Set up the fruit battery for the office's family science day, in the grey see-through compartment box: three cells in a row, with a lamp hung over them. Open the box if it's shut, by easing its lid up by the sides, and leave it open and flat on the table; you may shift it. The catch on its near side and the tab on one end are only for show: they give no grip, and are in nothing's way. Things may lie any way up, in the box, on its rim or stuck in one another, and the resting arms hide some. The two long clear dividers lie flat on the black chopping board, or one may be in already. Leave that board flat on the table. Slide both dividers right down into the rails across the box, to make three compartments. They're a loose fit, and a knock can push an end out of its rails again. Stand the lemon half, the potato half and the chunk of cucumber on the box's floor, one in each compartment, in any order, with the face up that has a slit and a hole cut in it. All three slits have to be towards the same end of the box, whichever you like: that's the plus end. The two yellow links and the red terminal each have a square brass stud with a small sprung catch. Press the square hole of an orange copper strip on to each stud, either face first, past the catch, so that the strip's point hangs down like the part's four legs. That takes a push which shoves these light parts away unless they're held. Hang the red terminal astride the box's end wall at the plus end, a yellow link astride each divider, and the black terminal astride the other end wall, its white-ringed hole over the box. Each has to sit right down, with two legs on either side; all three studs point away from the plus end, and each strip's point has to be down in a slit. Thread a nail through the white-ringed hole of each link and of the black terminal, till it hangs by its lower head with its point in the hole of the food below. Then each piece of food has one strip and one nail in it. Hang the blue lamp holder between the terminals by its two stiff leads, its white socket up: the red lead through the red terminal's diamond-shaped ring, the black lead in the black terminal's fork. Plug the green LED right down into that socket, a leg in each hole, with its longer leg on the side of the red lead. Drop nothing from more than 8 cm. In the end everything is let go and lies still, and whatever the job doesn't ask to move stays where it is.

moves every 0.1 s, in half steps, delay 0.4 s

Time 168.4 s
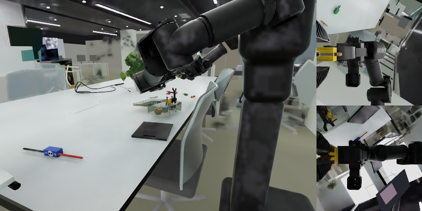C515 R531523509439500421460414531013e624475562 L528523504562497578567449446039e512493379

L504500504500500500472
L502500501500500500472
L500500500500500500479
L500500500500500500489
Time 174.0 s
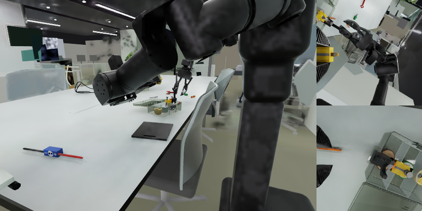C515 R531556514473595483407479531027e616470562 L500523445562497579567449446024e520486345

R496508500504504491500
R497512501505506489500
R496512500508506488500
R497512501508504488500
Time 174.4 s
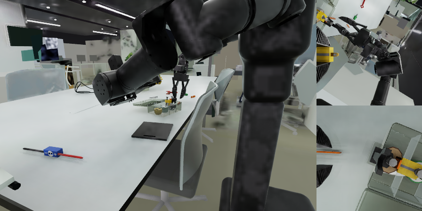C515 R530560514487599493407491536027e600472559 L500523445562497579567449446024e520486345

R496512500508504488500
R497508501506504492500
R496504500
hold
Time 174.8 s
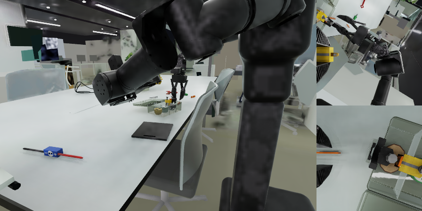C515 R530562514494600497408496539027e594473556 L500523445562497579567449446024e520486345

hold
hold
hold
hold
